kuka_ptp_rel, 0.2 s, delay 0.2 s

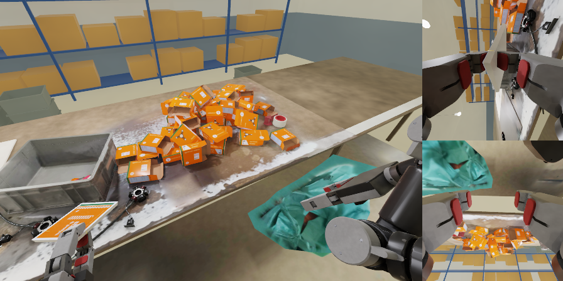R joints -44 113 -74 112 -20 -131 -46, 466 -393 140, 37 21 -90, -46 89 1, 106. L joints -27 -93 143 -106 141 76 -23, 328 380 199, 92 38 -10, -9 -4 -100, 13. Torso joints 88. Base. Camera 75 -1 733, 78 0 -63, 0 -100 0

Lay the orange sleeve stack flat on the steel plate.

R: PTP_REL {A1 -0.49, A2 -0.23, A3 -4.70, A4 -0.67, A5 2.19, A6 0.15, A7 7.83}
L: GRIP(12.6)
